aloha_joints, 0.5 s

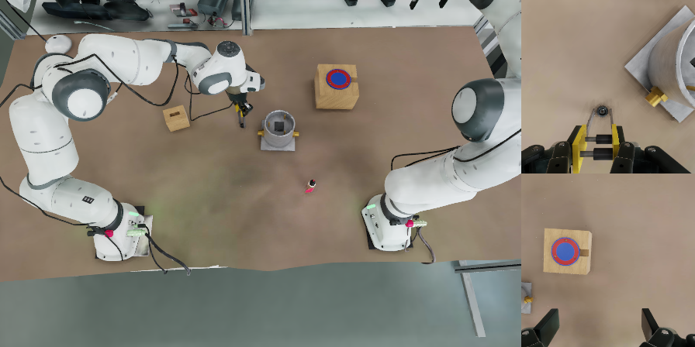R joints -1 -5 -3 -92 0 89 -5, 529 -558 509, 5 -1 -100, 3 -100 2, 87. L joints -19 31 -34 -108 22 135 -14, 425 35 123, 2 -6 -100, -76 -65 3, 40. Camera -260 -12 1160, 36 -2 -93, -4 -100 1
[-0.334, 0.539, -0.587, -1.881, 0.383, 2.357, -0.238, 0.46, -0.016, -0.092, -0.052, -1.608, 0.004, 1.556, -0.079, 1.00]

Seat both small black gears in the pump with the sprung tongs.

[-0.338, 0.532, -0.584, -1.883, 0.382, 2.355, -0.244, 0.00, -0.016, -0.092, -0.052, -1.608, 0.004, 1.556, -0.079, 1.00]
